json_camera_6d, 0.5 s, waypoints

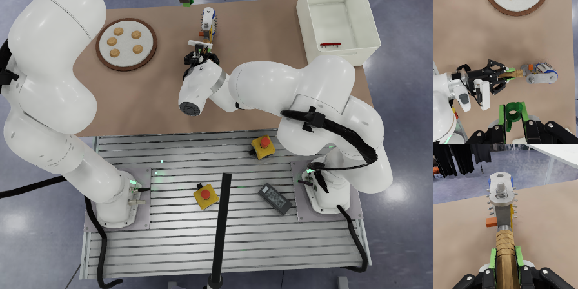R -47 -367 1176, 11 -75 65, 99 11 -5, 28. L -91 -438 904, 1 28 96, 1 -96 28, 25. Camera 1083, -1 -29 -96
{"right": {"position": [-0.047, -0.367, 1.176], "rotation": [0.037, -0.655, -0.755, 0.993, 0.109, -0.046], "gripper": 0.028}, "left": {"position": [-0.091, -0.438, 0.904], "rotation": [-1.000, -0.007, 0.011, 0.010, -0.961, 0.276], "gripper": 0.025}}

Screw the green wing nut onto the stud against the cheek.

{"right": {"position": [-0.047, -0.367, 1.176], "rotation": [0.037, -0.654, -0.755, 0.993, 0.109, -0.046], "gripper": 0.000}, "left": {"position": [-0.046, -0.469, 1.035], "rotation": [-0.999, -0.046, 0.029, 0.052, -0.962, 0.269], "gripper": 0.000}}
